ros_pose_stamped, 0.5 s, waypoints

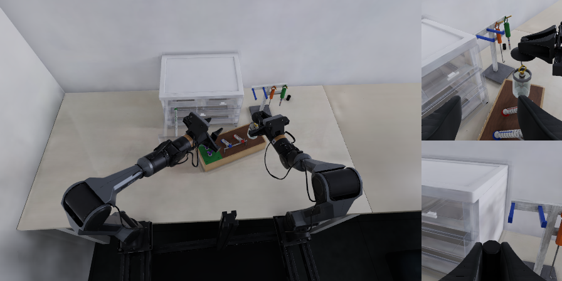R 393 -202 216, 94 30 -15, 31 -95 1, 15. L 313 -12 270, 67 -65 -35, -73 -68 -11, 50. Camera -159 30 990, 50 -3 -87, -5 -100 1
right_pose: {position: {x: 0.3928, y: -0.2024, z: 0.2160}, orientation: {x: -0.748, y: -0.121, z: -0.646, w: 0.099}}
right_gripper: {position: 0.0150}
left_pose: {position: {x: 0.3133, y: -0.0117, z: 0.2703}, orientation: {x: 0.741, y: -0.357, z: 0.539, w: 0.182}}
left_gripper: {position: 0.0497}

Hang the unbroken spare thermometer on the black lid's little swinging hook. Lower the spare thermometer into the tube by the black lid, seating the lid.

right_pose: {position: {x: 0.3920, y: -0.1988, z: 0.1917}, orientation: {x: -0.744, y: -0.125, z: -0.648, w: 0.103}}
right_gripper: {position: 0.0091}
left_pose: {position: {x: 0.3133, y: -0.0117, z: 0.2702}, orientation: {x: 0.741, y: -0.358, z: 0.539, w: 0.182}}
left_gripper: {position: 0.0501}
